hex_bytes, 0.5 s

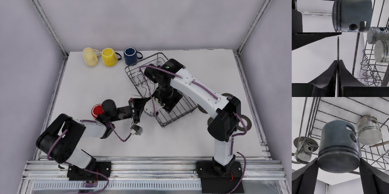R 83 759 432, 1 100 0, -79 1 61, 58. L -14 765 426, 98 0 21, 1 100 -4, 2. Camera 954, -3 86 51, 100 3 0

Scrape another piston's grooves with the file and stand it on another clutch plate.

86C7FD80080280B81DCD584281D8257E18357A8FFF
